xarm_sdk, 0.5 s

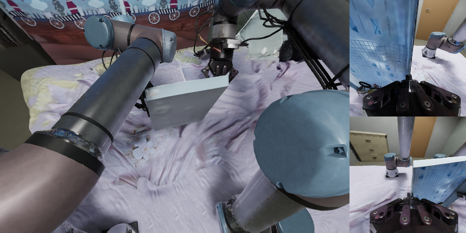R 433 -180 307, -72 19 -67, 19 98 7, 4. L 432 77 249, -72 -7 -69, -15 99 6, 4. Camera 162 36 785, 40 -9 -91, -21 -98 0
right.set_servo_cartesian([432.6, -180.0, 306.6, 173.8, -47.3, 173.7])
right.set_gripper_position(35)
left.set_servo_cartesian([431.8, 77.4, 249.2, 175.1, -46.0, -167.9])
left.set_gripper_position(35)

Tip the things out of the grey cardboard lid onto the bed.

right.set_servo_cartesian([469.3, -177.7, 308.2, 175.7, -56.6, 172.8])
right.set_gripper_position(2)
left.set_servo_cartesian([457.3, 76.5, 253.1, 172.3, -55.3, -165.0])
left.set_gripper_position(2)
